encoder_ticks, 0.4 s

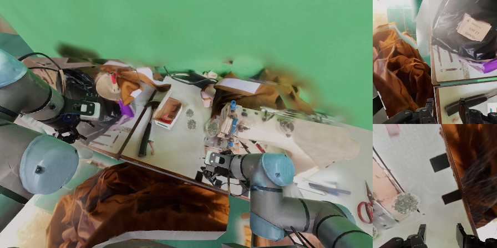R joints 80 -101 154 -159 -60 -50, 357 -96 87, 33 45 -83, -72 68 9, 47. L joints 69 -107 118 -110 -86 97, 427 302 264, 17 0 -99, 88 -46 15, 40. Camera 144 -5 756, 51 -2 -86, -4 -100 0
2963,898,3797,243,1365,1480,47,2832,827,3389,799,1072,3150,40

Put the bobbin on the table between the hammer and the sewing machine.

2606,1010,3875,243,1578,1085,47,2832,827,3389,799,1072,3150,39
